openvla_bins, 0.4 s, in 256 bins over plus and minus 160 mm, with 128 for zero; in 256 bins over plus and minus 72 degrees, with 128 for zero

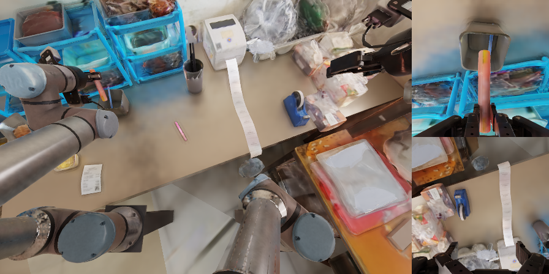R 341 -158 414, -3 -11 99, -100 3 -2, 87. L -442 -237 666, -9 -37 93, -99 11 -5, 18. Camera 746, 0 -38 -93

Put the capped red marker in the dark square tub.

128 128 128 128 128 128 255 127 133 152 137 127 128 0
